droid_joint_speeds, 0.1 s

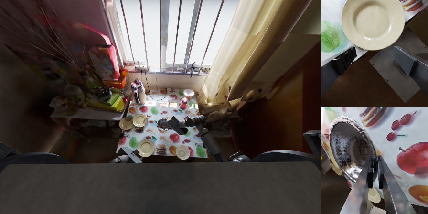R joints 109 -93 -94 -70 8 68 54, 482 -82 88, 28 40 -87, -51 -71 -49, 7. L joints 103 90 -47 -91 22 64 -23, 269 175 45, 32 -28 -90, -65 -76 0, 69. Torso joints 225. Base. Camera 62 2 976, 59 -1 -81, -1 -100 0

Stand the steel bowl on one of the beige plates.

[0.00, 0.00, 0.00, 0.00, 0.00, 0.00, 0.00, 1.00, -0.01, -0.01, -0.02, 0.14, 0.01, -0.11, -0.04, 0.27, 0.000, 0.000, 0.000, 0.00]
